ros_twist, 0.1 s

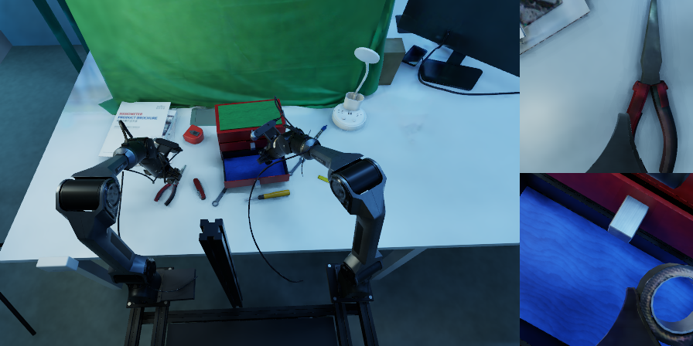R 412 -73 85, 44 23 -87, 59 -80 9, 51. L 328 275 63, 17 -7 -98, -40 -91 -1, 57. Camera -199 -25 914, 54 -1 -84, -2 -100 0

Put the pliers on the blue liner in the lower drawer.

right_twist: {linear: {x: 0.000, y: -0.002, z: -0.090}, angular: {x: 0.00, y: 0.00, z: 0.00}}
right_gripper: {position: 0.010}
left_twist: {linear: {x: 0.002, y: -0.001, z: -0.098}, angular: {x: 0.00, y: 0.00, z: 0.00}}
left_gripper: {position: 0.058}
